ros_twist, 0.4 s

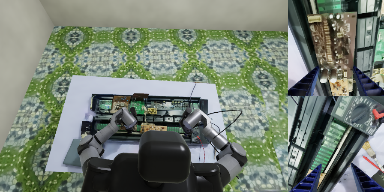R 332 -246 141, 6 -4 -100, -88 -47 -3, 61. L 355 135 113, 8 -1 -100, 99 -14 8, 69. Camera 8 31 1318, 45 2 -89, 4 -100 0

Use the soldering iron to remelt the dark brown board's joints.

right_twist: {linear: {x: -0.013, y: -0.118, z: 0.009}, angular: {x: -0.05, y: 0.01, z: 0.28}}
right_gripper: {position: 0.054}
left_twist: {linear: {x: 0.000, y: 0.000, z: 0.000}, angular: {x: 0.00, y: 0.00, z: 0.00}}
left_gripper: {position: 0.029}
